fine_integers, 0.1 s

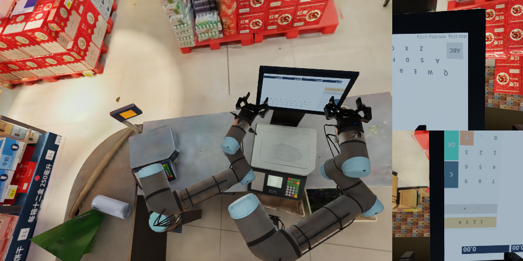R 582 -585 577, 98 -10 -18, 10 99 3, 88. L 642 -253 522, 89 -42 -15, 41 91 -10, 87. Camera 144 -199 1398, 33 25 -91, 9 -97 -24
58247,-58481,57714,1126,17439,-497,8760,64174,-25288,52199,2953,17158,-3963,8708

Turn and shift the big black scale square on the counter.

60046,-58868,57208,1082,17413,-511,4656,65906,-26623,51526,2976,17180,-3955,8714
